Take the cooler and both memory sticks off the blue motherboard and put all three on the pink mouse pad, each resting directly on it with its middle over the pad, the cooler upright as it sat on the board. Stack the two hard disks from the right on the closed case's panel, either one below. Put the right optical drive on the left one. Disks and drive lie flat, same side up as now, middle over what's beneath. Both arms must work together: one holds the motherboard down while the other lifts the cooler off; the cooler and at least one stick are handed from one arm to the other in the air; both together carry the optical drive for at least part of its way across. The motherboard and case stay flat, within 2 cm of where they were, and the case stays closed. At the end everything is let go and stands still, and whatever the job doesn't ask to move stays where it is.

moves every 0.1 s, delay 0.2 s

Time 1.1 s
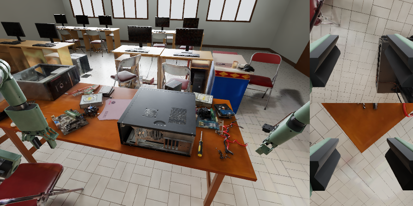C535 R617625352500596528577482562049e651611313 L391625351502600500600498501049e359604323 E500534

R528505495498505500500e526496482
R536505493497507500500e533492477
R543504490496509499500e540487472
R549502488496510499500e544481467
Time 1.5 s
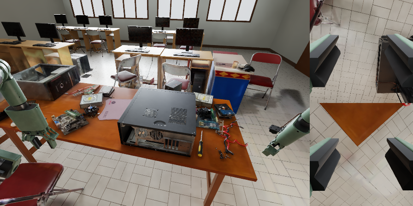C535 R628627350502597524581484556049e661608306 L391625351502600500600498501049e359604323 E500534

R556499485496512498500e547475462
R559494483496513498500e548466460
R560487483496513498500e547457458
R561478483497513497500e545446458
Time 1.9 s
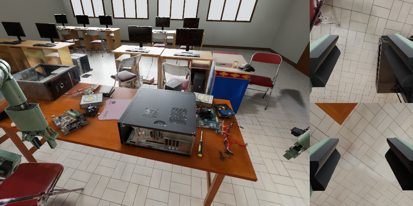C535 R650626344507598518589486542049e679597291 L391625351502600500600498501049e359604323 E500534

R558471484498513496500e540437459
R554462488499513495500e533427463
R545455493500512495500e524420469
R536448499501511494500e515413477
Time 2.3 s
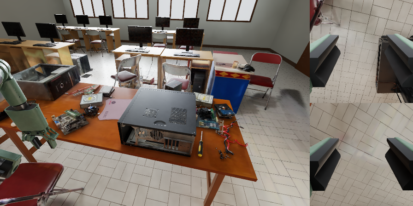C535 R674614338515598512595483524049e695572275 L391625351502600500600498501049e359604323 E500534

R525442508502509494500e504408487
R511441518503507494500e492407497
R496445526502506494500e481408510
R480446537503504495500e469413521
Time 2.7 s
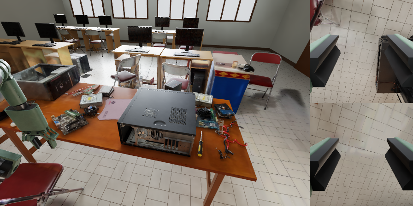C535 R685591341524596513596475509049e697535269 L392625351502600500600498501049e359604323 E500534

R463455545502501496500e459420533
R447466550502499497500e450430541
R432478554502497499500e442442548
R419495554500496500500e437456554
